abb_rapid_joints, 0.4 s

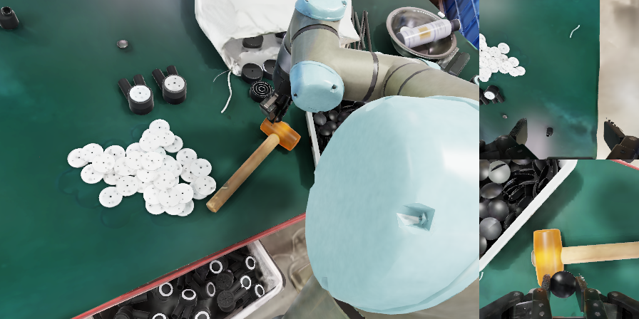R joints 70 -79 115 -129 -90 -50, 526 -309 108, 5 0 -100, -50 86 -3, 32. L joints 72 -128 111 -103 -82 -16, 372 322 447, 51 0 -86, -2 100 -1, 87. Camera 82 7 781, 44 -26 -86, -28 -95 14
T_ROB_R: MoveAbsJ [69.6,-79.2,114.9,-129.0,-89.7,-49.7], vmax, fine, tool0;
T_ROB_R: g_MoveTo 31.8;
T_ROB_L: MoveAbsJ [72.1,-127.6,110.9,-103.2,-81.8,-15.9], vmax, fine, tool0;
T_ROB_L: g_MoveTo 87.3;

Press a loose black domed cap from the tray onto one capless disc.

T_ROB_R: MoveAbsJ [84.0,-69.8,101.7,-123.4,-90.9,-35.3], vmax, fine, tool0;
T_ROB_R: g_MoveTo 21.3;
